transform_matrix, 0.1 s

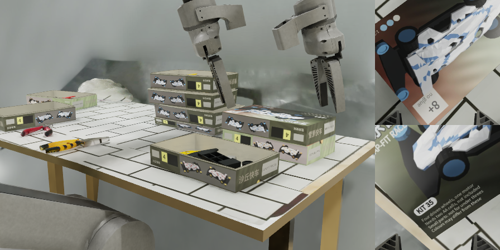R 664 -332 114, 19 -18 -97, 68 73 0, 67. L 545 -127 117, 21 -24 -95, -71 -70 2, 67. Camera -221 -655 267, 74 63 -22, 65 -76 0
right matrix: -0.709 0.679 0.190 0.664 0.655 0.734 -0.179 -0.332 -0.261 -0.002 -0.965 0.114; gripper: 0.067
left matrix: 0.671 -0.710 0.213 0.545 -0.667 -0.704 -0.243 -0.127 0.322 0.021 -0.946 0.117; gripper: 0.067

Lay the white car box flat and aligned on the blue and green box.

right matrix: -0.706 0.682 0.191 0.653 0.658 0.731 -0.181 -0.336 -0.263 -0.002 -0.965 0.156; gripper: 0.068
left matrix: 0.667 -0.714 0.216 0.535 -0.676 -0.701 -0.229 -0.125 0.315 0.007 -0.949 0.153; gripper: 0.068
